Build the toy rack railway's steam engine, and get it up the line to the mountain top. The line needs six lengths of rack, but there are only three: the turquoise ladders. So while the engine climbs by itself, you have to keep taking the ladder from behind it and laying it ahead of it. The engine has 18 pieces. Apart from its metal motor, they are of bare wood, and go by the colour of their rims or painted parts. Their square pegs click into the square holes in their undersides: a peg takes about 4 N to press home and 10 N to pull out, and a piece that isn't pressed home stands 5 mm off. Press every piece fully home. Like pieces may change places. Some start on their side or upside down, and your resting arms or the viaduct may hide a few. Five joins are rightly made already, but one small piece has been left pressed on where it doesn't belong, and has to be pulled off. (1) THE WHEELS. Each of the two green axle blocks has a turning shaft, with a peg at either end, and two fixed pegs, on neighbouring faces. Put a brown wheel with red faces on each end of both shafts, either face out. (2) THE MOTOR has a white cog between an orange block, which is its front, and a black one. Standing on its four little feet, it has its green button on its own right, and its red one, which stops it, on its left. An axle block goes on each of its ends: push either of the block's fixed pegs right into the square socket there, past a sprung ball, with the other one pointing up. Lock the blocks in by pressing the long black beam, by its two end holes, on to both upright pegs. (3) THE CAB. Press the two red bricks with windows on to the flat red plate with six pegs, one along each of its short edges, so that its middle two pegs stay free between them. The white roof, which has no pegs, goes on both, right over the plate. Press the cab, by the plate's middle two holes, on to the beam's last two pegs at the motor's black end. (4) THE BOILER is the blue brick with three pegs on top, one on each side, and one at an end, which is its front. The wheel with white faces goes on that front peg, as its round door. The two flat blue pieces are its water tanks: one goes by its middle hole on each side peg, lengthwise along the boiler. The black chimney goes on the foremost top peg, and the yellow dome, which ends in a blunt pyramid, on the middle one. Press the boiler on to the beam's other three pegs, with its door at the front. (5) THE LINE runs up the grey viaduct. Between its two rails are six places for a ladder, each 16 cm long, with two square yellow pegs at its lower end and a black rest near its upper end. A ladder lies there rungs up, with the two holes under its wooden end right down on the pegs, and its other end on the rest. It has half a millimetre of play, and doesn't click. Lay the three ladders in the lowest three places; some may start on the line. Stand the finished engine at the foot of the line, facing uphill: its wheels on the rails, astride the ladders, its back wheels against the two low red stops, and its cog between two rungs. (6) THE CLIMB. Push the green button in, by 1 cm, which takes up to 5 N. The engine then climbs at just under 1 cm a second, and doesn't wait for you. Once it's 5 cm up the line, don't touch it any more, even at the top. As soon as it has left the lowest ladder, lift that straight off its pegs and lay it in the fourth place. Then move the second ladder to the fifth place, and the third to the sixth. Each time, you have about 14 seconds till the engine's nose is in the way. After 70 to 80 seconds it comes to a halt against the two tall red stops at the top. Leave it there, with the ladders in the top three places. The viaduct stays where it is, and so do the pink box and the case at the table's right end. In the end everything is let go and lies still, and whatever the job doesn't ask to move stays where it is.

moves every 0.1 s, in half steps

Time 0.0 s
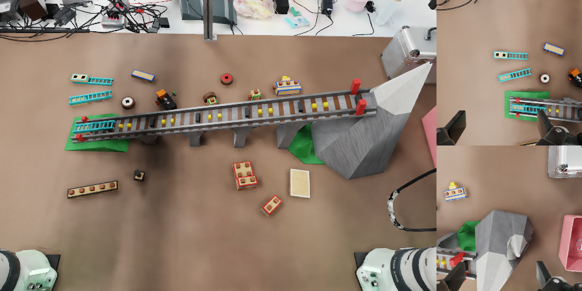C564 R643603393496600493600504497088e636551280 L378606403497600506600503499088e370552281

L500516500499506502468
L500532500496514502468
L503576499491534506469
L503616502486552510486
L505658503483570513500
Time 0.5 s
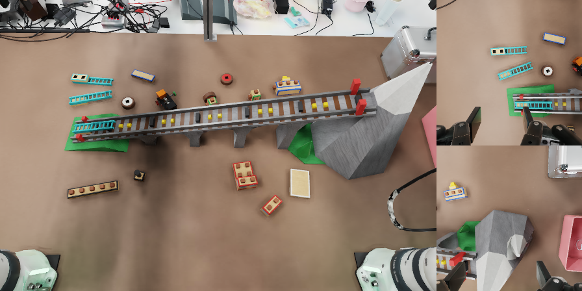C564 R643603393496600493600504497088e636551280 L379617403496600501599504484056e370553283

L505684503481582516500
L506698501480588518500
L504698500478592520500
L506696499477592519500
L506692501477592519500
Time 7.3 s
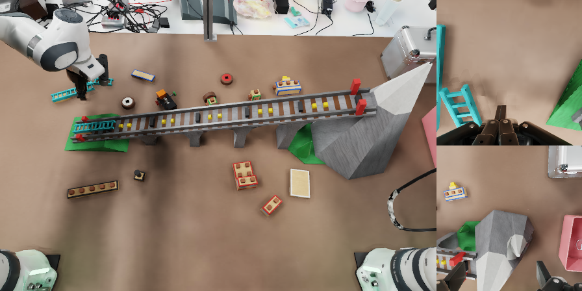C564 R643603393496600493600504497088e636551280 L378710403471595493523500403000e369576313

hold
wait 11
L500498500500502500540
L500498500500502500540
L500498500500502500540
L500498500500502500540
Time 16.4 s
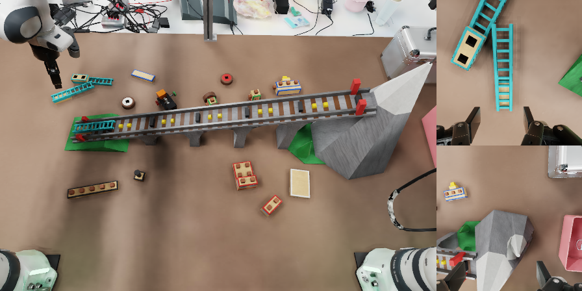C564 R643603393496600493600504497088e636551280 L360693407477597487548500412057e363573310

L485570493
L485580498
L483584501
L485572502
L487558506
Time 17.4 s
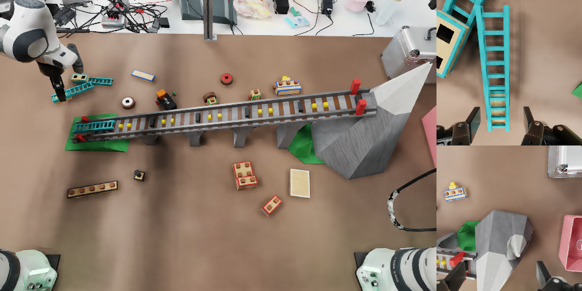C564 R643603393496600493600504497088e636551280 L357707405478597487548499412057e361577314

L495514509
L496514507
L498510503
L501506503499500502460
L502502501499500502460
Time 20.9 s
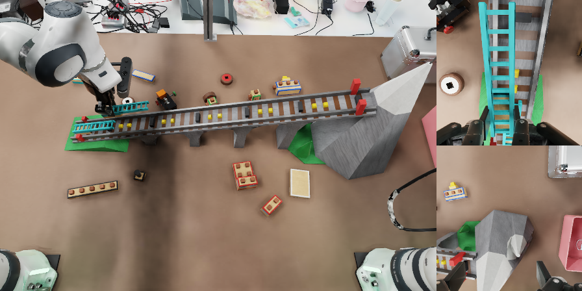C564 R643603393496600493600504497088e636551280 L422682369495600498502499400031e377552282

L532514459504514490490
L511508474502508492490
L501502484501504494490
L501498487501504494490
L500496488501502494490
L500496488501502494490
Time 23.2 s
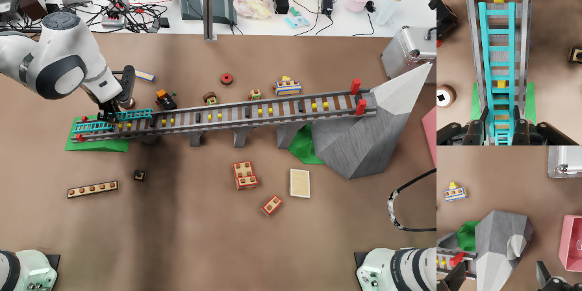C564 R643603393496600493600504497088e636551280 L425683365499600500498500400031e378551278

L518534504
L515540507
L506542509
L501540510
L498534511
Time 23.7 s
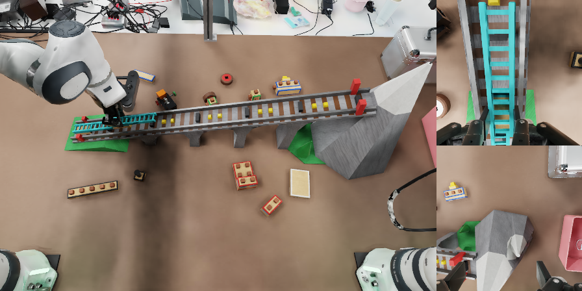C564 R643603393496600493600504497088e636551280 L427688364501600498497498400031e377553282

L495530511
L495524511
L495520511504498505490
L498516511504498505490
L496512510503498507490
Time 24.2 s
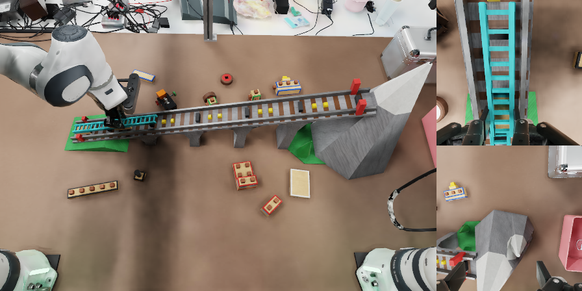C564 R643603393496600493600504497088e636551280 L427691364501600498497498400031e377554285

L496510510503498507490
L496510510503498507490
L496508510503498507490
L500508507
L503506507
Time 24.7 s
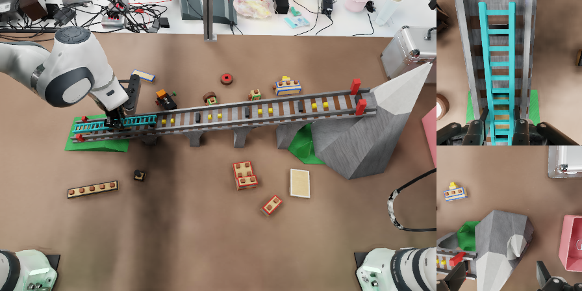C564 R643603393496600493600504497088e636551280 L427692365499600500497500400031e377554285

L502506504
L502506504
hold
hold
L500496500
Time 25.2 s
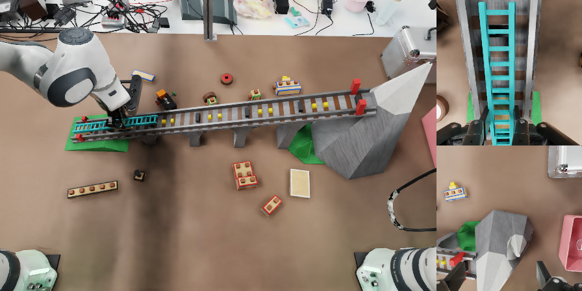C564 R643603393496600493600504497088e636551280 L427693366498600499497499400031e377555287

L498494499
L498494499
L498494499
L498494499
L498494499
L500500500
L503506499
L503506499
L503506499
L503506499501500498514
L503506499501500498512
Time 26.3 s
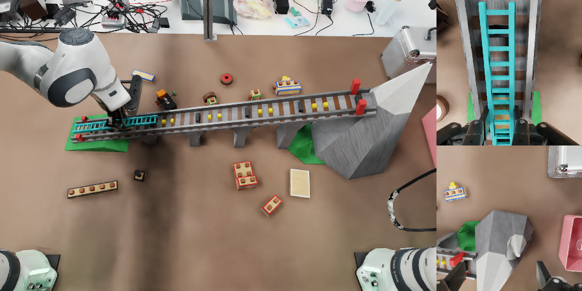C564 R643603393496600493600504497088e636551280 L427693366498600500497500400034e377555287

L503506499501500498512
L501508498498500499506
L499508494
L496508495
L498504496
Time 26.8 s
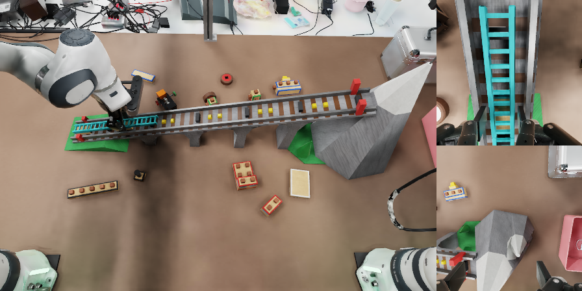C564 R643603393496600493600504497088e636551280 L428694366499600500497500400042e377555287

hold
hold
hold
hold
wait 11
L501486498
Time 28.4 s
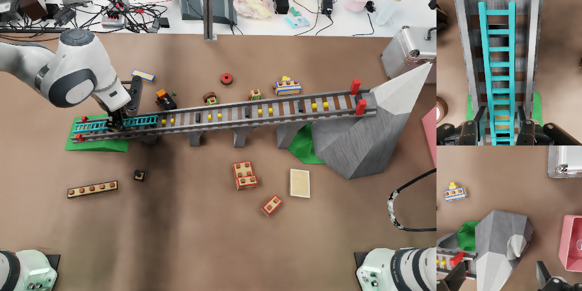C564 R643603393496600493600504497088e636551280 L427694366499600499497499400042e377555287

L501474498
L501450498
L502428497
L494422506501502498513
L483424516503504499513
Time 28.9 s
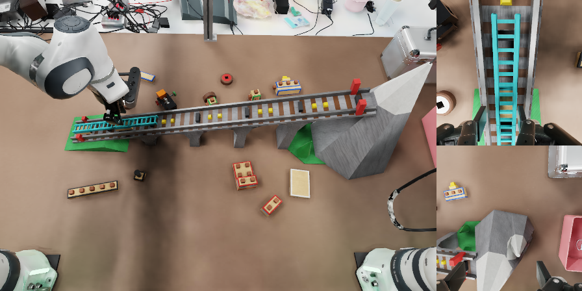C564 R643603393496600493600504497088e636551280 L427686367498600499499499400049e377553284

L456452545501504498512
L433480574
L411508607498504496500
L396530631498506496500
L390548648498508496500
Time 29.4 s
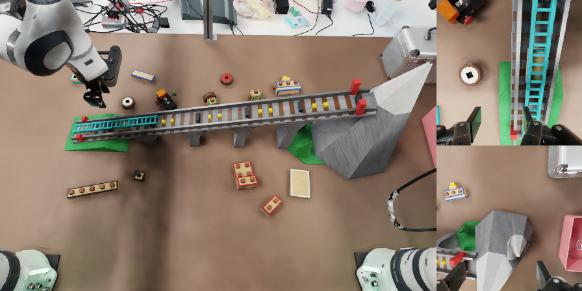C564 R643603393496600493600504497088e636551280 L411680382498600501499501400055e373554286

L390558655498508496500
L392560659498508496500
L394558660498508496500
L398554658498508496500
L401550653498508499500
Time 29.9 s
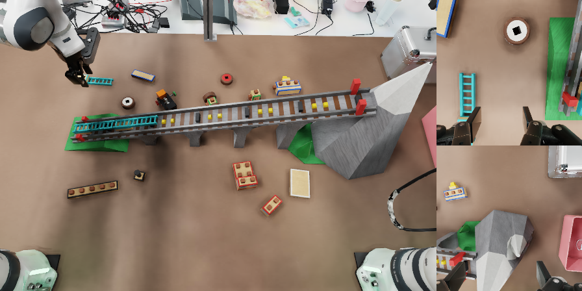C564 R643603393496600493600504497088e636551280 L391687406500600501498501400055e365565303

L417546634498508499500
L430542617500508500500
L456534586500508500500
L472526560500506500500
L487520537500506500500
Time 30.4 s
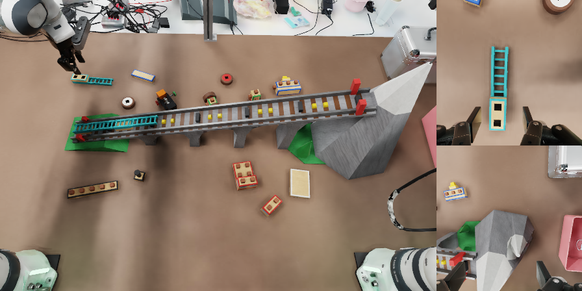C564 R643603393496600493600504497088e636551280 L377692425501600500498500400055e360579315

L494514522499506502500
L497512512501508503500
L499512509501508503500
L500512507501508503500
L500512507501506503500
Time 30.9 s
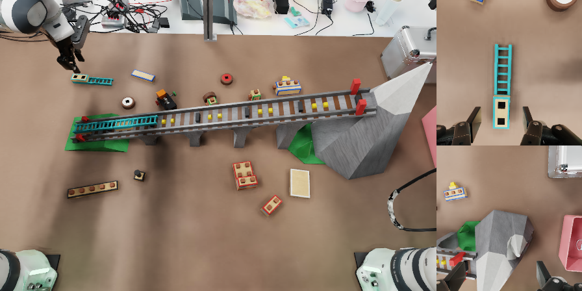C564 R643603393496600493600504497088e636551280 L377692427501600500497500400055e360581316

L502512508
L502510508
L501506506
L500502504
hold
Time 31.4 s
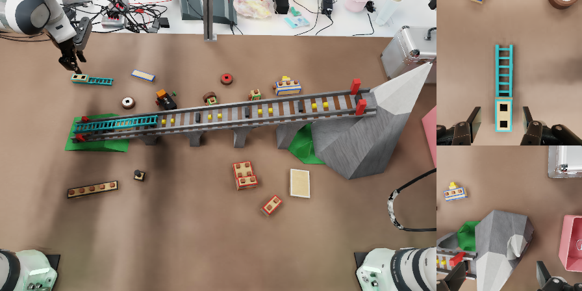C564 R643603393496600493600504497088e636551280 L377694428500600500495500400055e360583317

hold
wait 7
L499516497
L499532497
L501554498
L503572499
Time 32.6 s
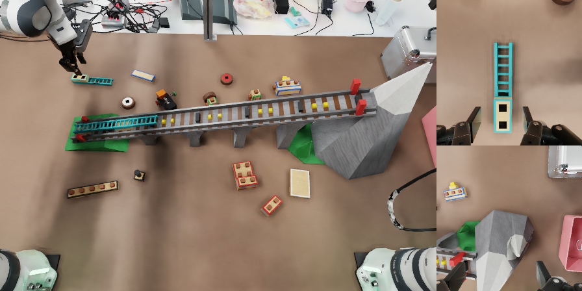C564 R643603393496600493600504497088e636551280 L376697427499600499495499400055e360584318

L503580502
L503582502
L505568503
L504552505
L503534507
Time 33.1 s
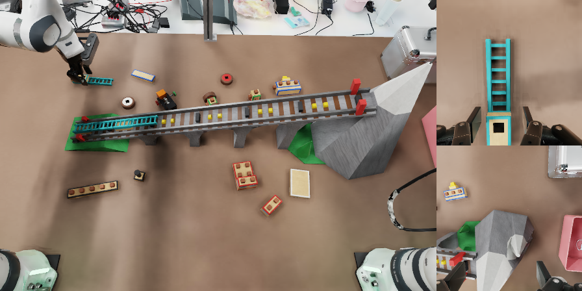C564 R643603393496600493600504497088e636551280 L377710426500600499494499400055e360589321

L502520508
L502510508
L504506509
L504506509
L504506509
L502506508
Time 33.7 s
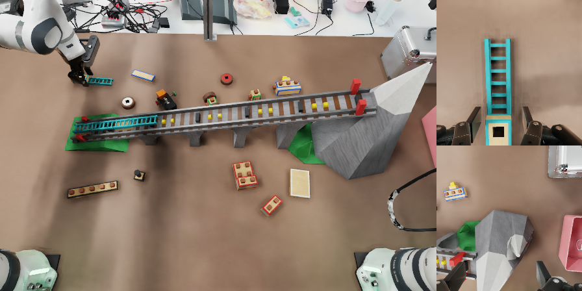C564 R643603393496600493600504497088e636551280 L377711427500600499493499400055e360590322

L502508508
L501506506501498498460
L501504503500498500460
L501502503500498500460
L502500501500500500463
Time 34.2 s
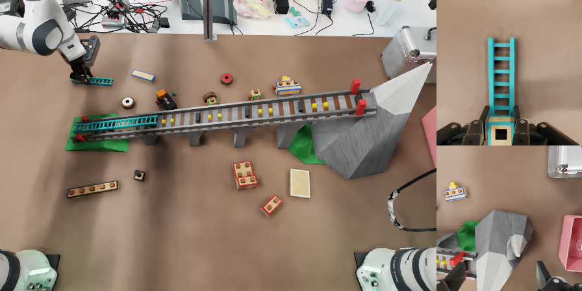C564 R643603393496600493600504497088e636551280 L377712428500600500495500400031e360591322

L503500499500500500469
L501500498500500500469
L501500498500500500469
hold
R489492503501500503467 L501490498
R478482505501502506467 L501480498
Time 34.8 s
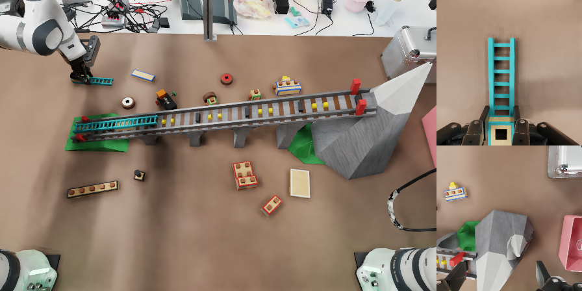C564 R643603393496600494600504497079e635551280 L377712428500600500495500400031e360591322

R431482514501504517469 L501458498
R384486520501506529484 L502438497
R339498521499512539500 L506414490499500497490
R313508521496516545500 L509394482496500495490
R302516516494520548500 L539376463493502484490
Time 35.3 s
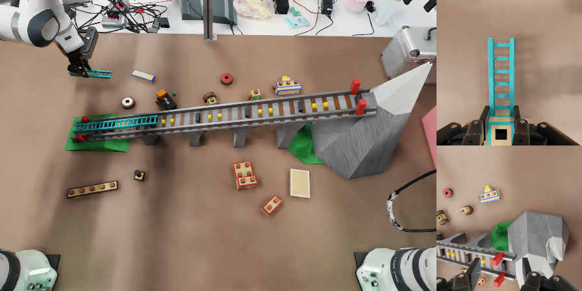C564 R619601395475597495597525492055e634552281 L378702430500600502495502400031e360587320

R300520513491524549500 L566366447489502472490
R300522501487528551500 L603362428487504459490
R300520492485530552500 L626364411487508449490
R302516481476534554500 L641372401485510444490
R303514473472538553500 L645378394486510442490
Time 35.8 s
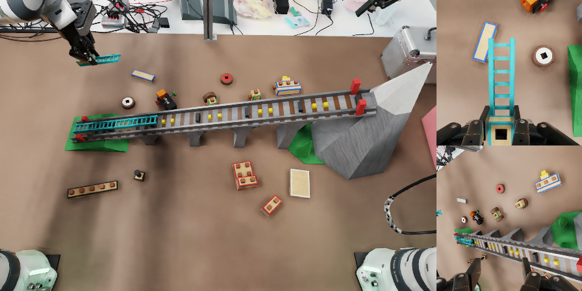C564 R580604396443582494580554474055e631552282 L399678423526597497496498400031e358577313

R304512464462544554500 L648384394487510441490
R305512457456548555500 L651390393488510439490
R313518448446554554500 L652394394488510439490
R324522443437558553500 L652396394489510442490
R343536438428562547500 L654398395491510443490
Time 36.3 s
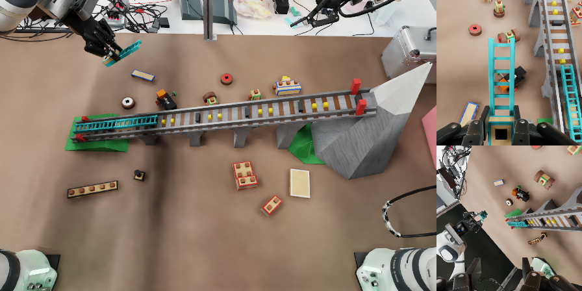C564 R542607391416553494544562435055e627552280 L430658409560579489491493401031e355570306

R360546437424562543500 L655400398492510441490
R384562436419562537500 L656402399492508441490
R399574435415562532500 L653408404494506442490
R417588437416558526500 L654414410495504443490
R427598436417556520500 L660418413495504443490
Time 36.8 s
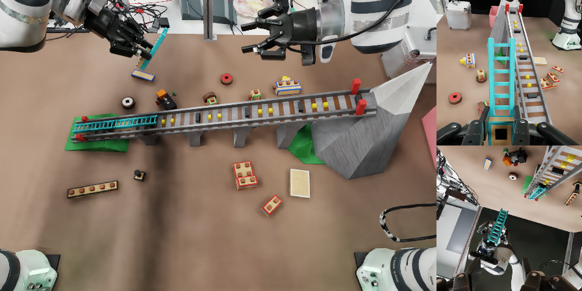C564 R518620382405531507501525403055e622551278 L461640393583552482484490402031e354568304

R439594446431546514500 L658428419496504446490
R446586455440538510500 L656434427495502447490
R457560474459526505500 L636450440495502455490
R466540491475518503500 L618462453497500463490
R480520502485512502500 L585478468498500473490
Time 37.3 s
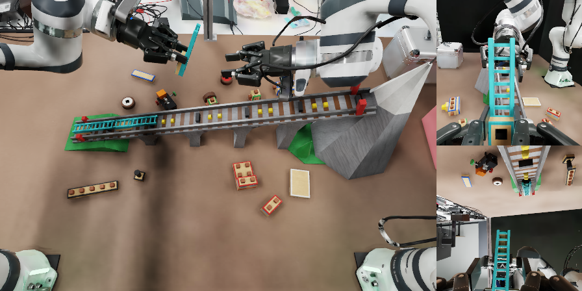C564 R509633375406529515483496402055e619552277 L486631381592531478480490402031e355571307

R490508505492508502500 L559486480501498479490
R493502507494506501500 L532488489502498485490
R493500507494506501500 L517486496503498488490
R493500507496504500500 L508484498502498489490
R494500506 L508484498504498490490
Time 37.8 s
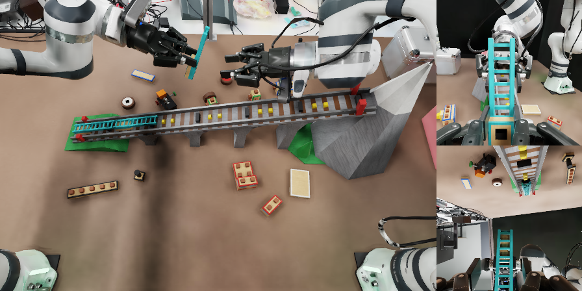C564 R509634375406529516481493402055e618552278 L493631379594527477479490403031e356574310

R492500505 L508484498504498490490
R492500502 L508484498504498490490
R494502501 L507488497502498492490
L502494497
hold
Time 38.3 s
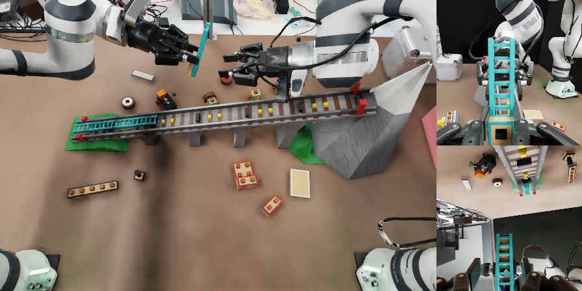C564 R508634375406530517480492402055e618552278 L494629379595523479480492402031e356574310

L498502496
L496504495
L496502495
L498502496
hold
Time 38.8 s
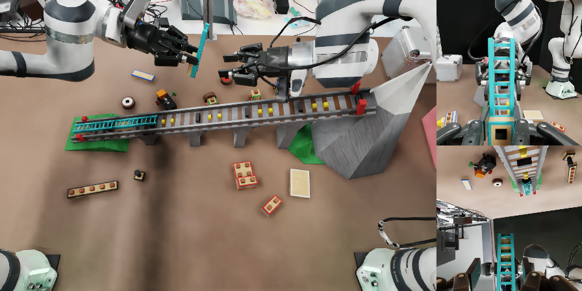C564 R508634376406530517480492402055e618552278 L493629379595522479480492402031e355574310

hold
hold
Re501500498
Re501500498
Re501500498
Re501500498
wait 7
R487502499501500503500
R475506499
R452514501
R432522503501498503500
R422528508
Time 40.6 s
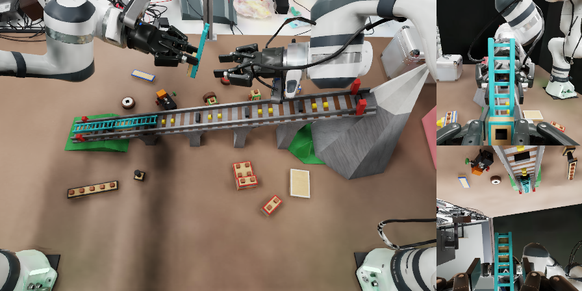C564 R503634375406528517480490403055e616553280 L493629379595522479480492402032e355574310

R419532513
R431530516
R442526518
R457518516
R468512513
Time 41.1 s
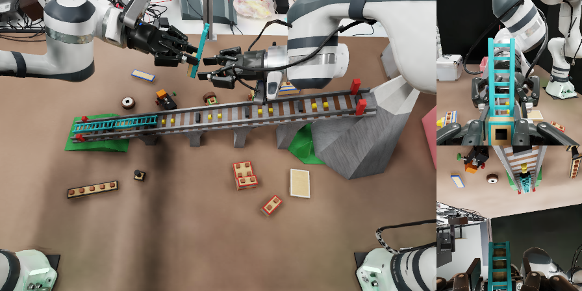C564 R493638376405528516481490402055e612557286 L493629379595522479480492402032e355574310

R480508509
R484506507
R488506504
R489506503
R487508502
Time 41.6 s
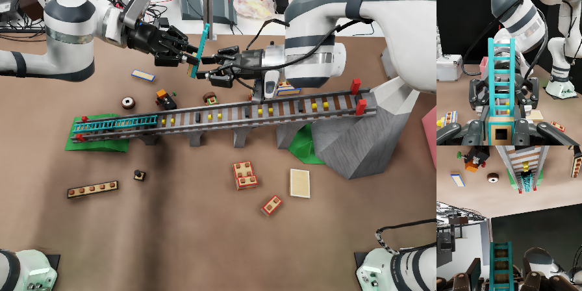C564 R492638377405528516480490402055e611558287 L494629379595523479480492402032e355574310

R487508502
R489508503502500501460
R492506502502500501460
R496504502500500500460
R499500502500500500461
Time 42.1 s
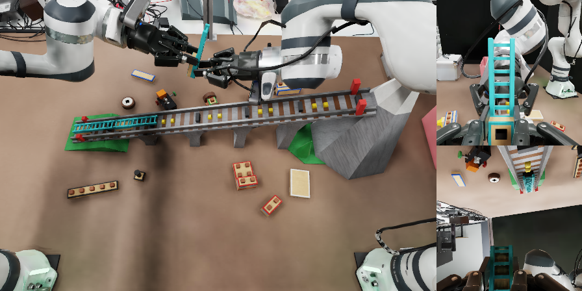C564 R491640378406528517480491402031e610559288 L493629379595523479480492402031e355574309

R498498499500498500470
R499498497500498500470
R499498497500498500470
R499498497
R499498497
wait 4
L500500500500500500526
L500500500500500500526
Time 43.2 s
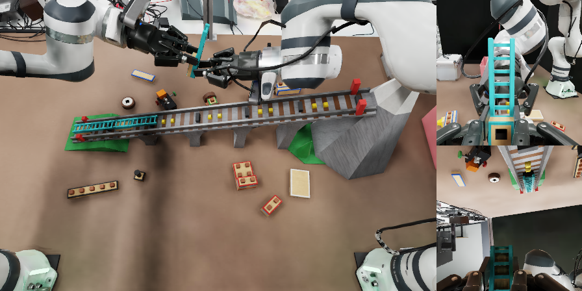C564 R491639378405528517480491402031e610559288 L493629379595523479480492402035e355574309

L500500500500500500526
L500500500500500500518
R504502500 L499500502500500500505
R506502501
R506502501
R505502503
R505502503
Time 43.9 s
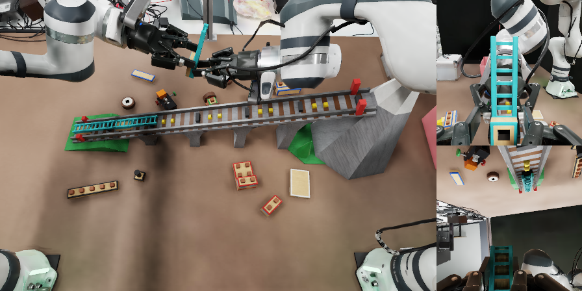C564 R490639377405528516481492402031e610559288 L494629379595523479480492402057e355574309

R505502503
R505502503
R504502500
L489496503
L478494505
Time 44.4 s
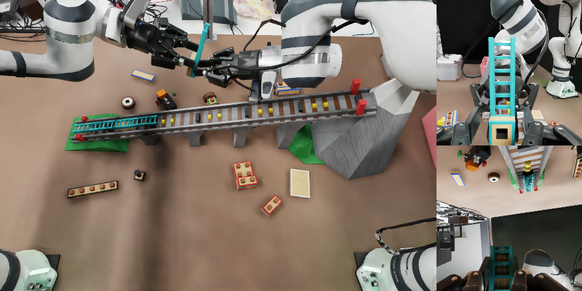C564 R491639378405528516481491402031e610559288 L493629379595523479480492402057e355573309

L454488509
L433484510
R498496496506496499490 L416478507499506506500
R496490495511492497490 L409476503499510513500
R488492493529480492490 L410474494501520536500
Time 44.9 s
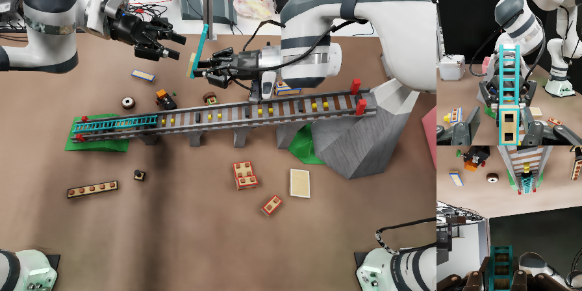C564 R491639377405528515482492402031e610559288 L484626382595523479480492402057e352572306

R483492494543468487490 L413474489504530554500
R473498495562456484490 L415468485508532575500
R466504498573446484490 L414464487512532587500
R458516500580442484490 L415464490518526596500
R452522501582440485490 L413464493525522597500
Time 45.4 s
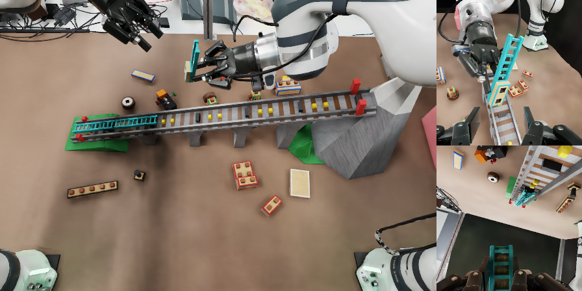C564 R488640373408538496516531406031e609561291 L466618379567565464465485408057e361563299

R448528501583438488490 L408466497530510596500
R444526499582436489490 L400468502534502596500
R443526500582434489490 L395470503539490590500
R445526501582434492490 L391472506541482582500
R445526501581432494490 L400478506539478566500
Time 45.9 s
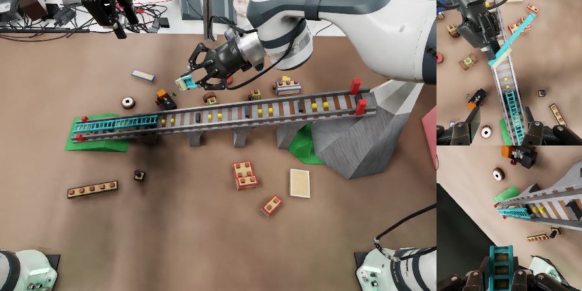C564 R482646371417553481554565446031e604566296 L453608378522596484473490404057e374556289

R443526500580430495490 L405486505535476557500
R443526500579428494490 L420504505526478542500
R443526500579428494490 L433516506518484532500
R442528499578426496490 L452526510511490521500
R442528499576424495490 L463532515506492513500
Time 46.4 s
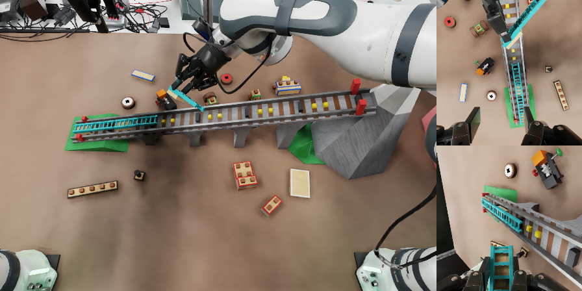C564 R476653368433570475570571510031e597573299 L445603376504600499484500401057e378551277

R443530498573424496490 L471532517504494509500
R443530498573422496490 L472532518502496508500
R443532498571420495490 L473530516502496508500
R441532497571420492490 L473528516502498508500
R441534497569418491490 L480524513500498507500
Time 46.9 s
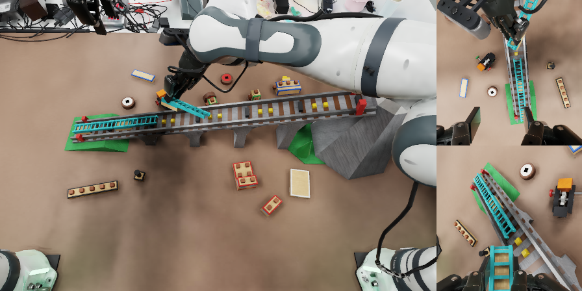C564 R471661366450585480554548569031e588579299 L442605377501600500485501401057e378551277

R440534494569418491490 L488516509
R440536494565420490490 L495508504
R442538495561422488490 L502502504
R447536498555432491490 L503500502
R448532501546442493490 L505500503
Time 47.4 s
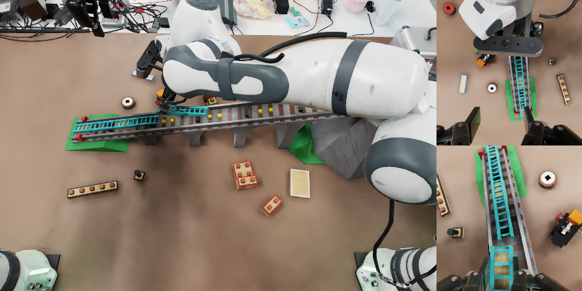C564 R465670364467594493518513598031e580585296 L441607378499600501486501401057e378551277

R456524503534458498490 L505500503
R462516505523470500490 L505500503
R467504508517482503490 L506498501
R471496508511488505490 L506496501
R471490508510490506490 L504494500
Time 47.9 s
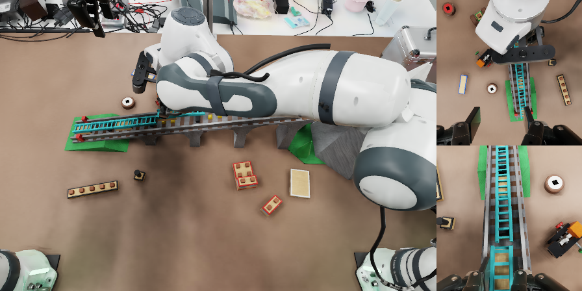C564 R464675364471596498505503600031e577588295 L441607378500600500486500401058e378551278

R472488504507492507490 L503494499
R470488503507492507490
R471490501507492507490
R474492500506494506490
R482496498502496504490
